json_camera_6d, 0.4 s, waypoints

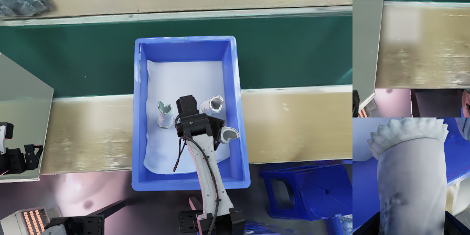R 149 53 778, 60 7 80, 26 -96 -11, 55. L -445 94 648, -2 -23 97, 100 -7 0, 98. Camera 965, 0 -25 -97
{"right": {"position": [0.149, 0.053, 0.778], "rotation": [-0.756, -0.270, 0.596, 0.258, -0.960, -0.107], "gripper": 0.055}, "left": {"position": [-0.445, 0.094, 0.648], "rotation": [-0.068, -0.971, -0.227, 0.998, -0.070, 0.000], "gripper": 0.098}}

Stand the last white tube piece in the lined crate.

{"right": {"position": [0.142, 0.067, 0.823], "rotation": [-0.671, 0.051, 0.740, -0.051, -0.998, 0.023], "gripper": 0.014}, "left": {"position": [-0.445, 0.094, 0.648], "rotation": [-0.068, -0.971, -0.229, 0.998, -0.070, 0.000], "gripper": 0.098}}
